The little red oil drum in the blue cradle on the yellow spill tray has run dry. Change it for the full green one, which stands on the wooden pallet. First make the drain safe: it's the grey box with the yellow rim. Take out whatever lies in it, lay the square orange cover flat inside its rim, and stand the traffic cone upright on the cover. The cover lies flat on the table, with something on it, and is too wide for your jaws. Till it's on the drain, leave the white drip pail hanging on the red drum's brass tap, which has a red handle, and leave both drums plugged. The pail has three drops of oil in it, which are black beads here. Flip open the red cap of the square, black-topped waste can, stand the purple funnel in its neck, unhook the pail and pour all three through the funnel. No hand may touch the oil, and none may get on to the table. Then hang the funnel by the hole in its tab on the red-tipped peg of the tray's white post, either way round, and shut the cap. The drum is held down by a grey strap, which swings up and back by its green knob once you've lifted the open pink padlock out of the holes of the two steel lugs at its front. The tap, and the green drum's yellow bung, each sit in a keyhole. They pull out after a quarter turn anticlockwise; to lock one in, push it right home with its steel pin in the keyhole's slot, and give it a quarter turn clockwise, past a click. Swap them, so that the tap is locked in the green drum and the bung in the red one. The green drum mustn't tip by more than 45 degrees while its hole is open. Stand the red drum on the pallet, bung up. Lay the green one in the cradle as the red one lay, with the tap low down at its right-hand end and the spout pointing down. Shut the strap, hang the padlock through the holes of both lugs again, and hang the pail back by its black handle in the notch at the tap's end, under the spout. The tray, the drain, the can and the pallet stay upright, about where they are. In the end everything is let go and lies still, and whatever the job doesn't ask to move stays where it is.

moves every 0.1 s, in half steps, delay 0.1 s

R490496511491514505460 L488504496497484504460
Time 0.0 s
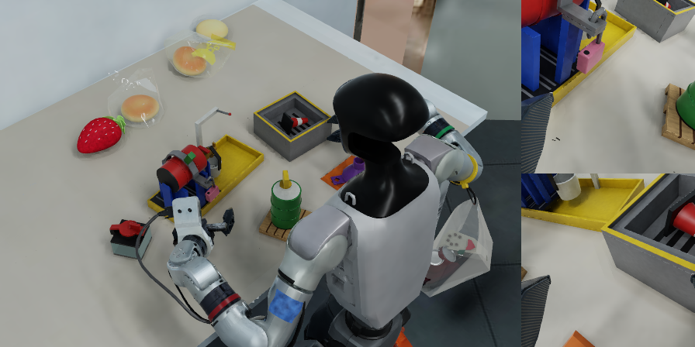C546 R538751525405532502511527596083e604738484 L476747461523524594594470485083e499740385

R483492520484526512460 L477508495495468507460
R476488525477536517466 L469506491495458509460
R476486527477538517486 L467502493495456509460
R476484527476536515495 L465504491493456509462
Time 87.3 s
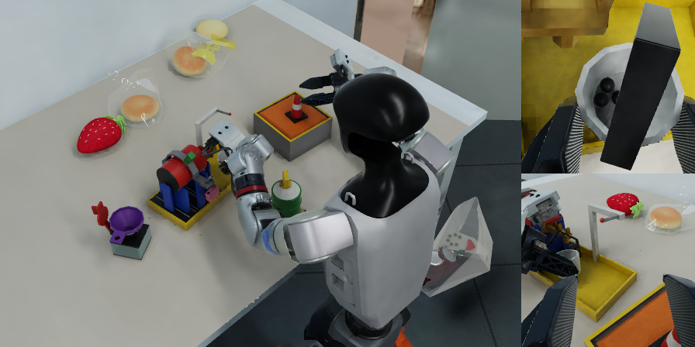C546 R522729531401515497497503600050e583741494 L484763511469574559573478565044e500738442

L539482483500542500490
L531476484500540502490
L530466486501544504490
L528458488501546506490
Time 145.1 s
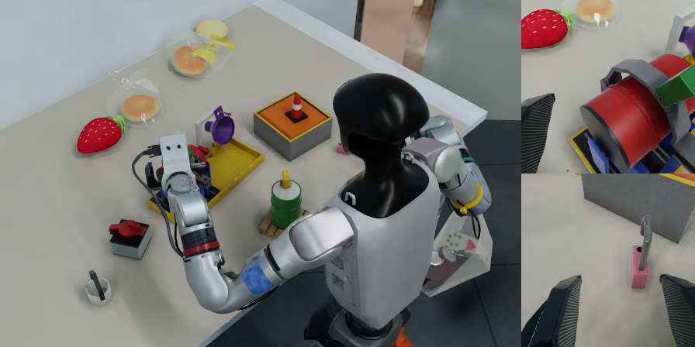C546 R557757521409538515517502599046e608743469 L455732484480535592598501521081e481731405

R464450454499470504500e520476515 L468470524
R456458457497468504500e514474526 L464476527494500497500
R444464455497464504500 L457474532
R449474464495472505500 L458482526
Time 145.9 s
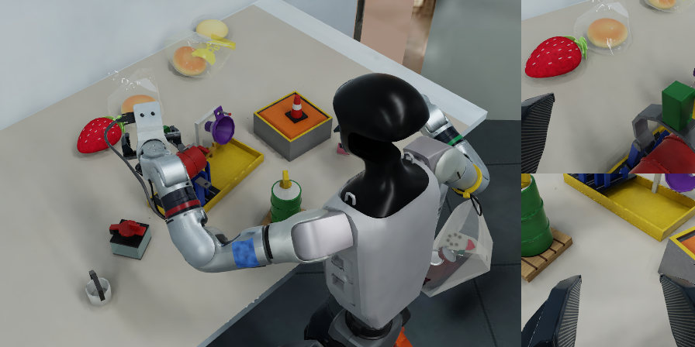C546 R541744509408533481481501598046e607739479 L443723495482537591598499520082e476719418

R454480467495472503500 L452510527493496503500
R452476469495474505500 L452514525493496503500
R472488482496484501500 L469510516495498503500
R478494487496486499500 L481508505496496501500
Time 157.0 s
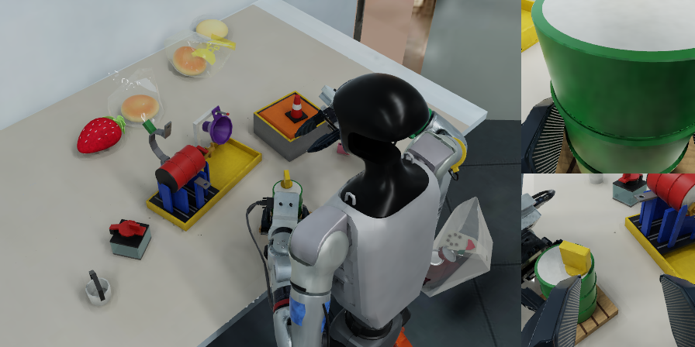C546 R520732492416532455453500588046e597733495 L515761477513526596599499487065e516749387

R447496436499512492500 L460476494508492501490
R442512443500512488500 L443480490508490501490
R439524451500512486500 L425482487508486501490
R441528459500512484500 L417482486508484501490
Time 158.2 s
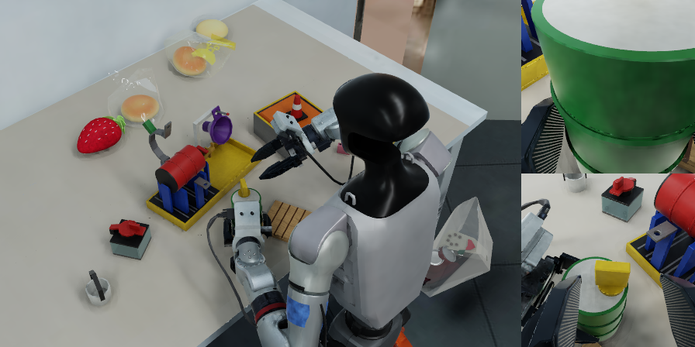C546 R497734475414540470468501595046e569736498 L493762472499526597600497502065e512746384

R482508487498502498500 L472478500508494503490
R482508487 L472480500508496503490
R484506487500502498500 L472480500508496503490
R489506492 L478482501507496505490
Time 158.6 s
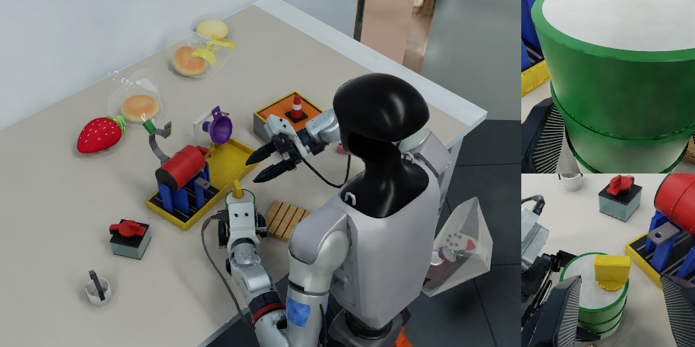C546 R494735474413541472470502595046e568735498 L490762471497526597600496504065e512746383

R495502495e495492503 L484478502507496505490
R499504494e501492506 L488478502507498505490
R497500493 L488480502507498505490
R497500492 L488480502507498505490
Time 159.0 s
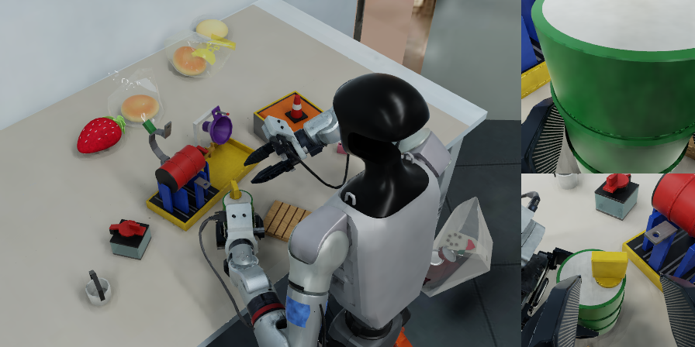C546 R493735474414543473471501596046e567735498 L489762471497526597600496504065e511746383

R499500496 L488480502507498505490
L492484503506498503490
L495488503
L498492502
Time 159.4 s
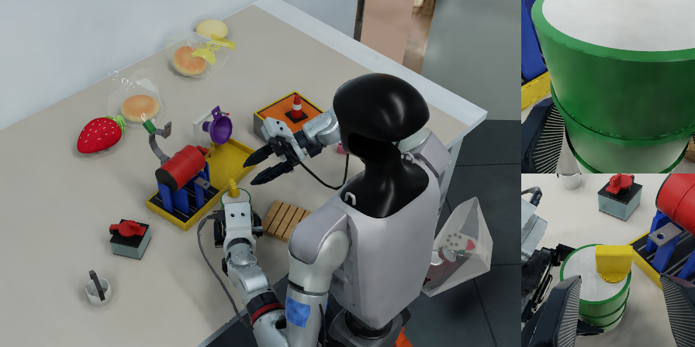C546 R493735473414543473470501595046e567735498 L488760471495524597600498505065e511746383

L500494502
hold
hold
hold
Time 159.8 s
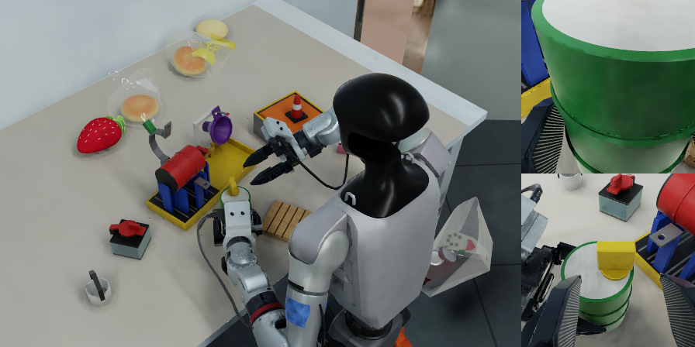C546 R493735473414542472470501595046e566735498 L488759471495523597600498505065e511746384

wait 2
R486510496
R475518490498502502500
R469522489500504502500
R475518490500504502500
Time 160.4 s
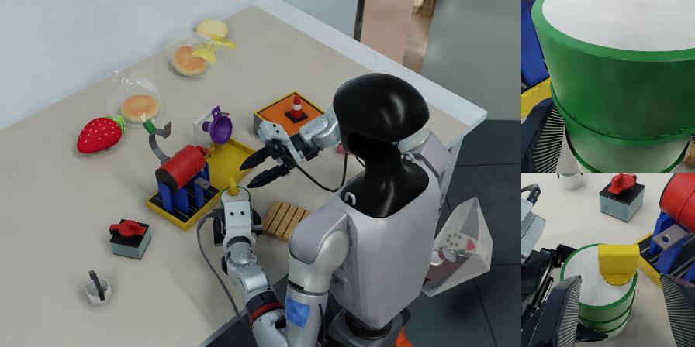C546 R491737472414542472470502596046e565735497 L488759471495523597600498505065e511746384

R479516493
R482512495
R482510495
R484506496
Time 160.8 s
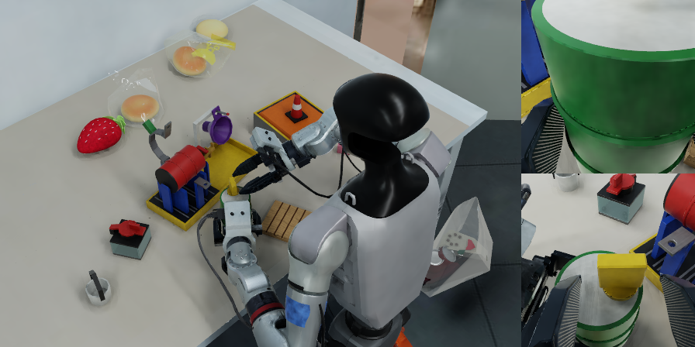C546 R487740471413542474472502596046e563737496 L488759471495523597600498505065e511746384

R485506494
R485506494
R489502494
R492498497
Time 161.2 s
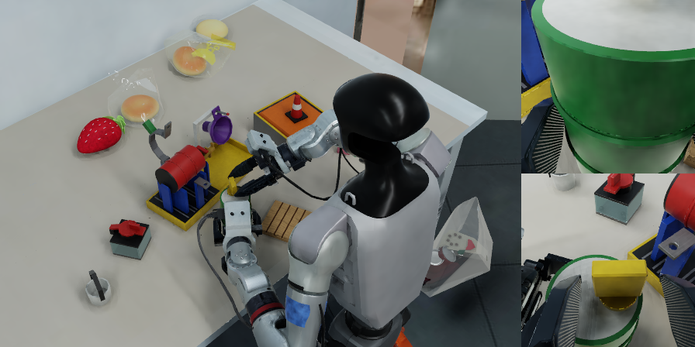C546 R485742471413543474473502596046e562737495 L488759471495523597600498505065e511746384

R497498495
R498496498
R498496498
R499496496
hold
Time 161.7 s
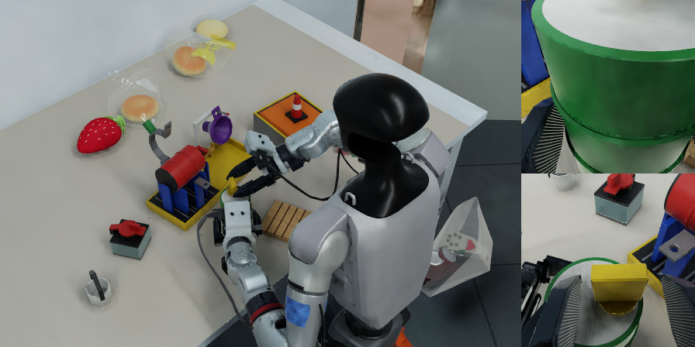C546 R484741471413543474472502596046e562737495 L488759471495523597600498505065e511746384

hold
hold
hold
R500500500500500502470
R500500500500502502470
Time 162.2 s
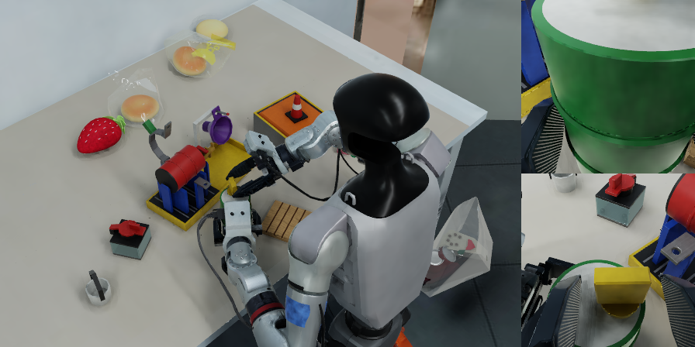C546 R484741470413542474472502596040e561737495 L488759471495523597600498505065e511746384

R500500500500500502482
R502502500500500500490
R500502500498500500490
R500500498498500500490
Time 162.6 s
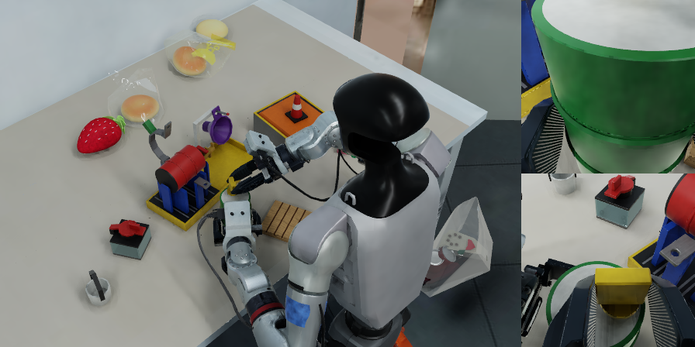C546 R484741470413541474472501596028e562737495 L488759471495523597600498506065e511746384

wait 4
R500500500500484500490 L500500500500516500490
R500500498500470500490 L498502498500530500490
R501500496500458500490 L496500497500540500490
R499500492500454500490 L496500497500540498490
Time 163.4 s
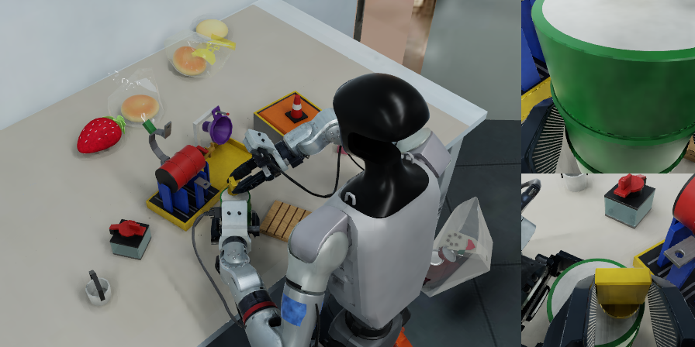C546 R484741470416542465462502593028e563734497 L488759471506523597600499494065e507745384

R501500494500454500490 L496500497500542498490
R501500492500454502490 L497500495502542498490
R501500494500454502490 L497500495502542498490
R503500494500454500490 L499500496501542496490
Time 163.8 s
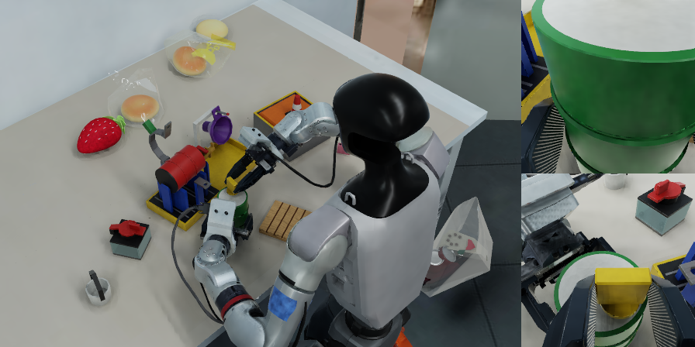C546 R484741470430541442437502577028e561728501 L487759471534523591594498466065e498743389

R503500496500454500490 L499500496500542498490
R502500498500454500490 L497500495500542498490
R502500498500454502490 L496500497500542498490
R502500498502454502490 L496498497500542498490
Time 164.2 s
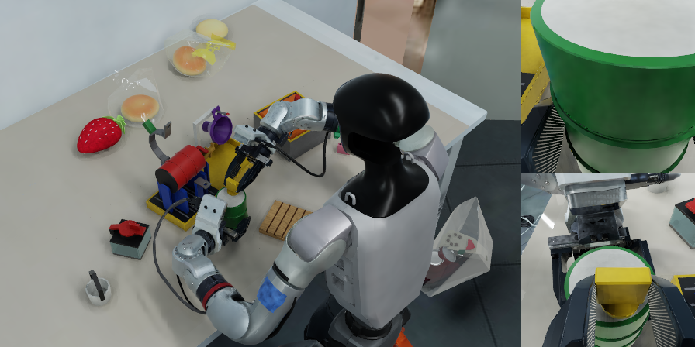C546 R485741469449540424418503557028e556724500 L488759471557523579581498442065e492742396

R502500500502472502490 L496500497501526496490
R500500502502488500490 L498500498501510496490
hold
L494496501
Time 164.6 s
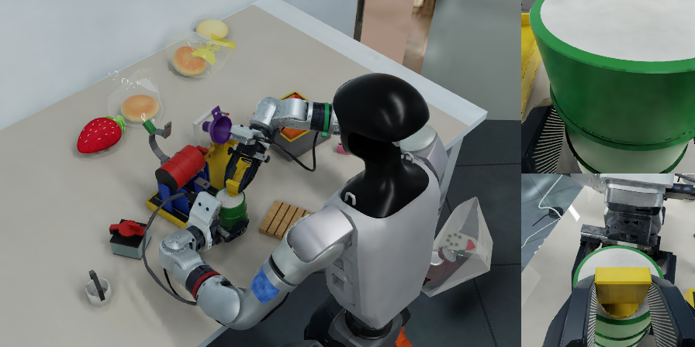C546 R486741469459540418411503546028e552723499 L488759470566522572574497433065e489741401

R498496500 L493494503
R498496500 L493494503
R498496500 L493496503
L496496501
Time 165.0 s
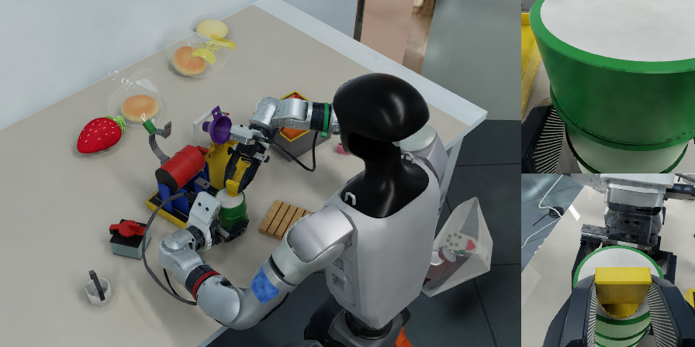C546 R486741469459540418411502546028e552723499 L488759470566522572574497433065e489741401

L496496501
hold
hold
hold
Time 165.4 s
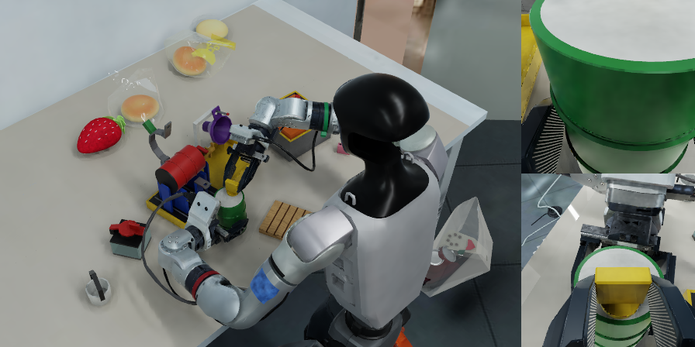C546 R485741469458540418411502546028e551722499 L487759470566522572574497433065e489741401

R500500502498500500524
R500500502498500500524
R500500502498500500517
hold
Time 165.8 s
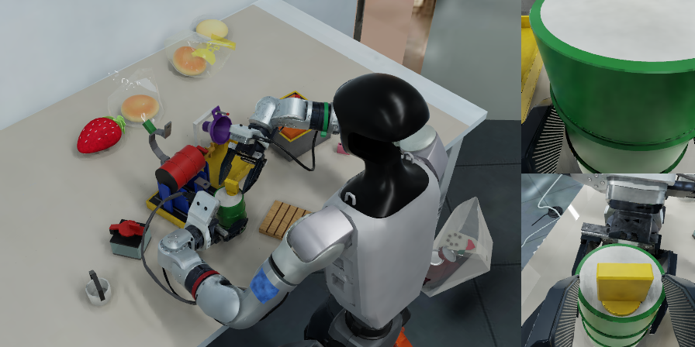C546 R485741469459540418411502546049e551722499 L487759470566521572574497433065e489741401

hold
hold
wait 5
R511484522
R522468546498502498500
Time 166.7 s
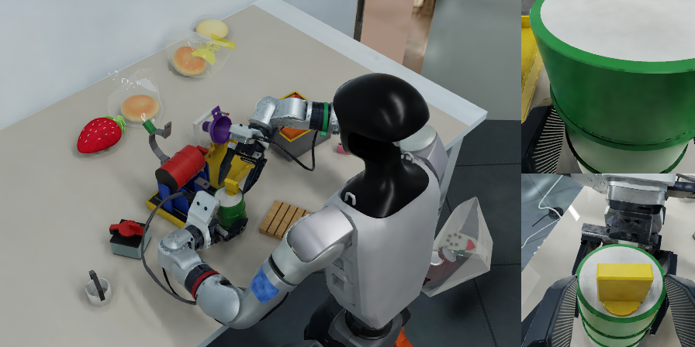C546 R486741469459540418411503546050e552722499 L487759470566521572574497433065e489741401

R524462556496504497500
R514470542483512491500
R505480533474518484500
R498486524467524479500 L479502479500484500490
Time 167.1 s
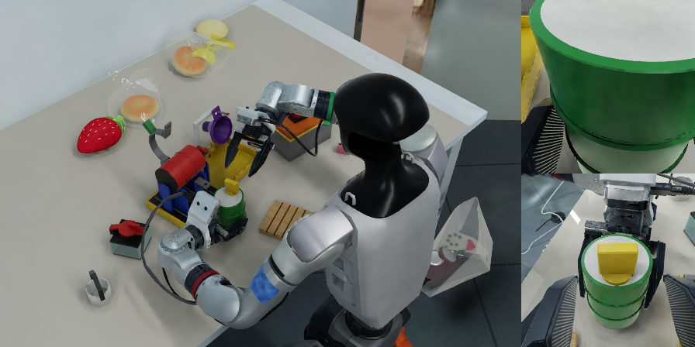C546 R489735477457537417413507549050e554720501 L487759470566521572574497433065e489741401

R495494523467524477500 L458504457500470500490
R496496516476518484500 L461498462502472500490e505484452
R496498516476518484500 L456490467506470503490e506484456
R496498516474520484500 L451492460506466501490
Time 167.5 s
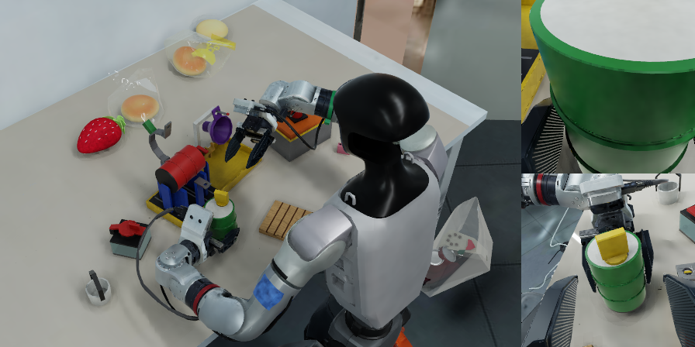C546 R488734480451528417421526556050e554720501 L481760464555523581583496445065e491739394

R496498514478516487500 L463498464502472498490
R496498516478518485500 L451490462506470501490
R495496518474520482500e509496505 L446490456506466503490
R498498514478516485500e509494505 L455496461504470503490
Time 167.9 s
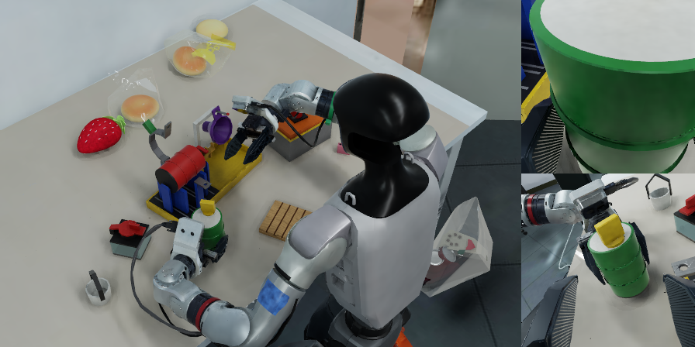C546 R487733482445520419429540558050e555721501 L475760457540522589592496460065e493738388

R498500514476516482500 L450494458502468502490
R496500514474518482500 L444494453504464503490
R496498514480516485500 L454496459502470502490
R498496516478518485500 L450494456504468503490
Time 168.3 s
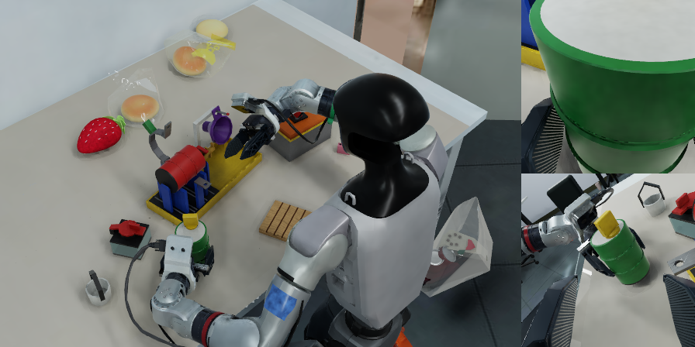C546 R486732483439514422439554558050e556721502 L467761450522523595598496478065e496736382

R497498518474520482500 L445498447502464500490
R498498514478516485500 L452498455502468500490
R498496514476516484500 L465500466502476502490
R495496518472520482500 L474500474502482502490
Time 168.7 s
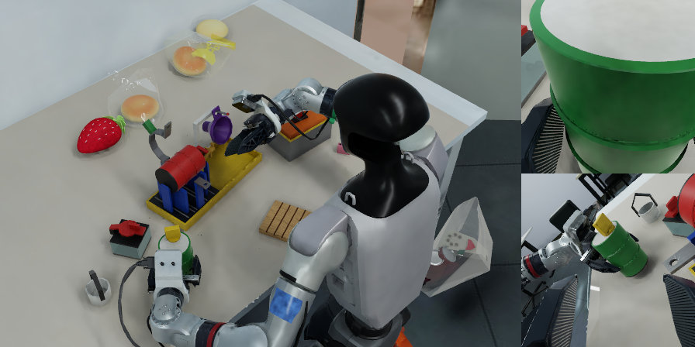C546 R485732486432510427450567555050e557722502 L460761443505523597600497496065e499735379

R495496519465524479500 L477508476500484502490
R495498521465526479500 L483514479500488500490
R495500521464526481500 L488524486500492500490
R495502521464526483500 L492534489
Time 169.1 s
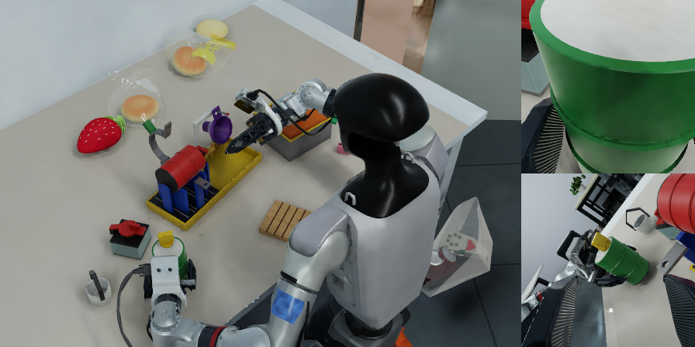C546 R484732489423506437467582547050e559724501 L456762441497522598600497503065e500736379

R493504519466528485500 L499528492
R493506521468530487500 L503522490
R491510521469532491500 L503510490
R490510525471534494500e509556467 L503508492
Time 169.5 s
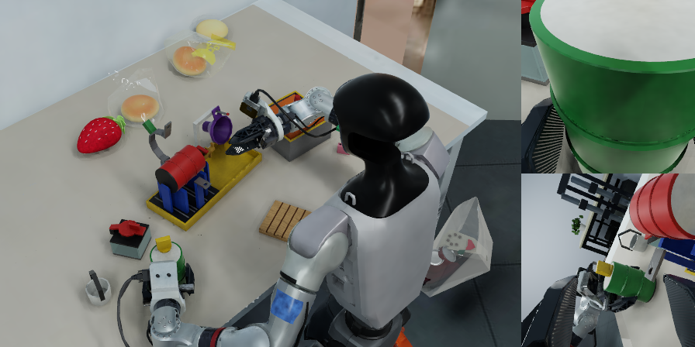C546 R482735493413503451484593534050e561731499 L455765440496521598600497505065e500738381

R488514527472536496500e504560458 L503506494
R489518533476536497500 L503506494
R492526539479540495500 L503506494
R491528535481540495500 L501506496
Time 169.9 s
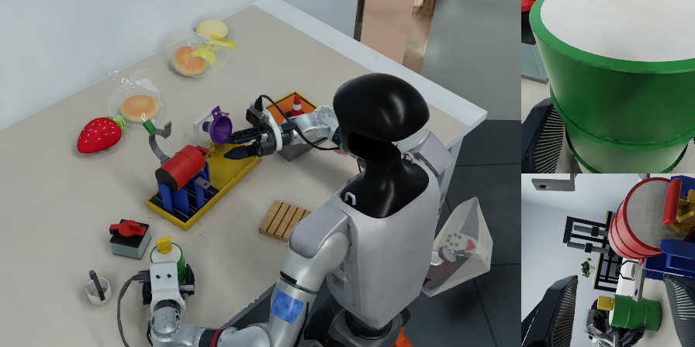C546 R480740498404500472494598519050e563740492 L456765440496521598600498505065e500738381

R490528527480536497500e492542444 L501506496
R492524525484530498500e486534447 L501506496
R495524523488526496500 L500504498
R500518516497516493500 L500504498
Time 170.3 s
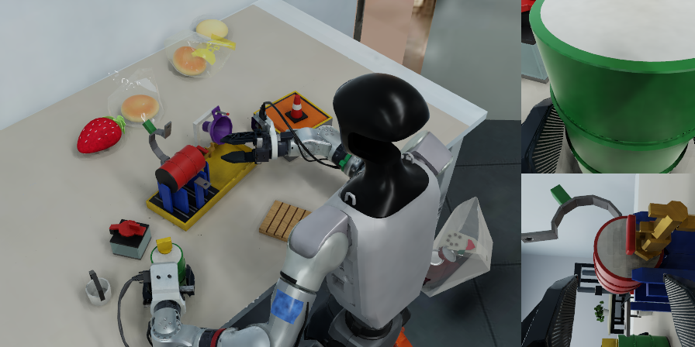C546 R479745504400499495499600505050e562747483 L456765440496521598600498504065e500738381

R497516506497512495500 L500504498
R498514502496510497500 L500504498
R498518502494510497500 L502504498
R494516499497510495500e488508472 L500504498
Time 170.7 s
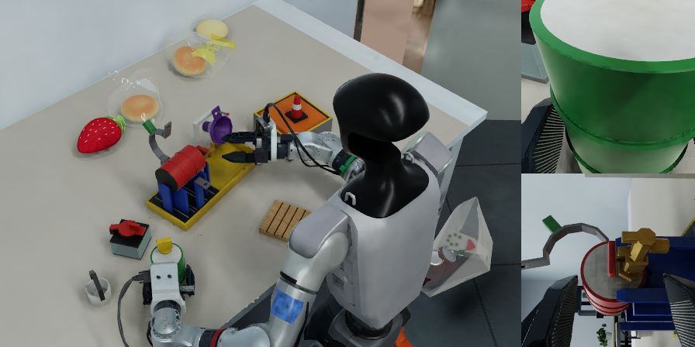C546 R478747507400500503500600501050e561749480 L456765440496521598600498504065e500738381

R494516499495510495500e486508472
R496514499497510495500 L502504498
R499510496
R499504492
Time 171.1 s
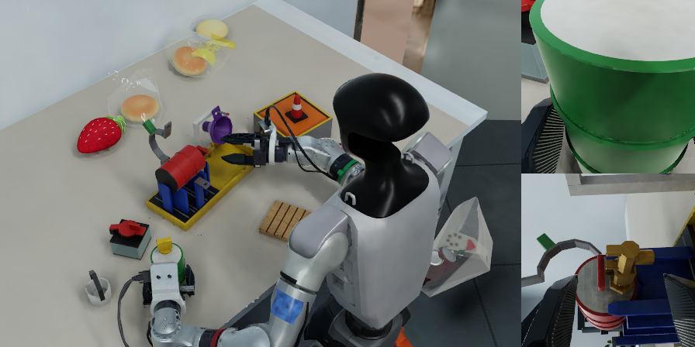C546 R478749509401502512502600496050e560750477 L456765440496521598600498504065e500738381

R498502486
R496502485504494499500
R496502483504494499500
R496502483502494498500
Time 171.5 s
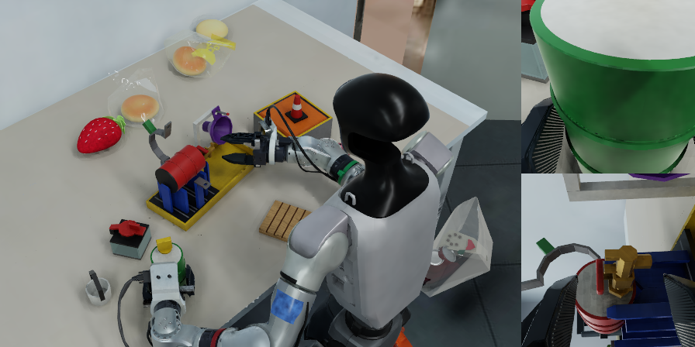C546 R478749509401503512502600496050e560750476 L456765440496521598600498504065e500738381

R496500487
R497502490
R499502494
hold
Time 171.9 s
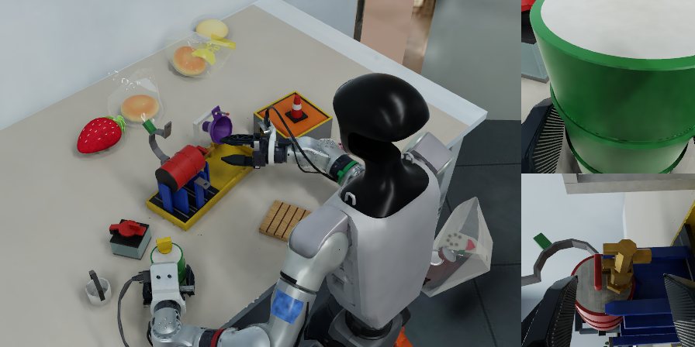C546 R478750508401503511503600497050e559750476 L456765440496521598600498505065e500738381

hold
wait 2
R481498491501502504500
R466494483503502508500
R466498485503502507500
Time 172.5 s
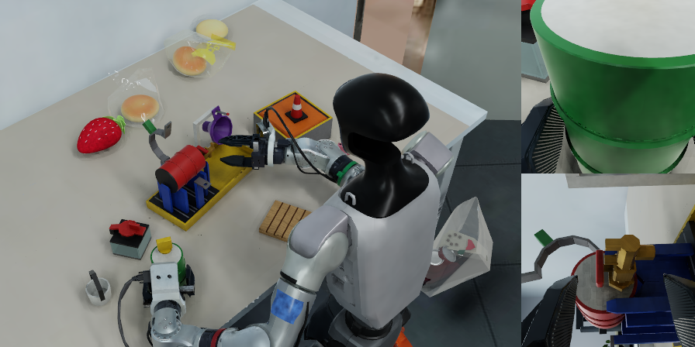C546 R476749507401501510501600498050e559750476 L456765440496521598600498505065e500738381

R469498489
R471500494502502502500
R471500494
R478502499
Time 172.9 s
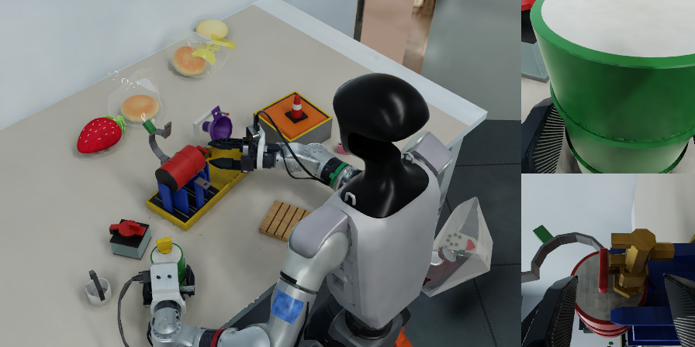C546 R470748504401498511498600499050e555748475 L456765440496521598600498505065e500738381

R482502499
R484502502
R482500501
R482500501
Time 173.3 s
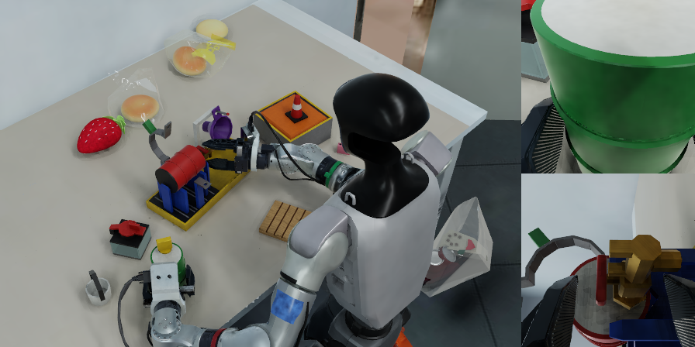C546 R468749505401498511498600499050e553747476 L456765440496521598600498505065e500738381

R482500501
R488502498
R494502499
hold
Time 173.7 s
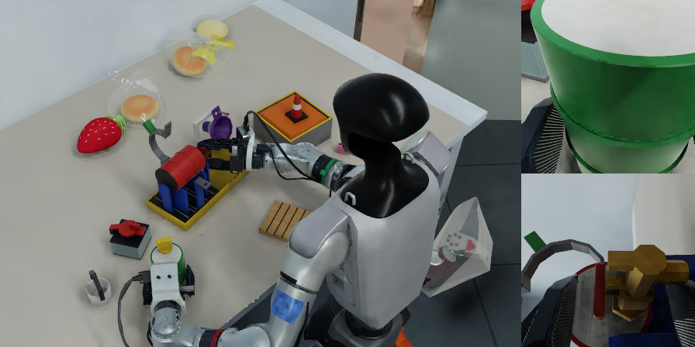C546 R466749505401498511498600499050e552745477 L456765440496521598600498505065e500738381

hold
hold
hold
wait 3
R498500500502500500469
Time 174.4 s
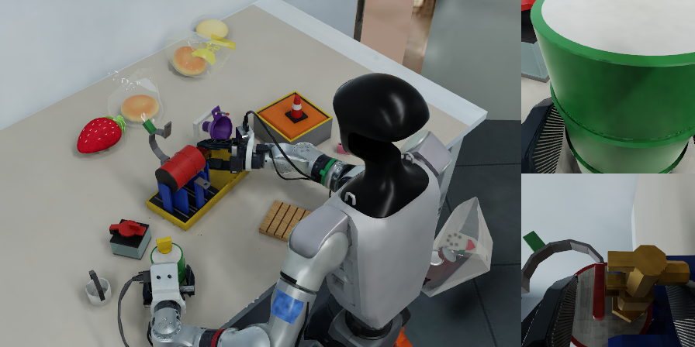C546 R466749505401498511498600499050e551745477 L456765440496521598600498505065e500738381

R498500500502500500469
R500500500502500500481
R500500500500500500489
R500498500500500500489
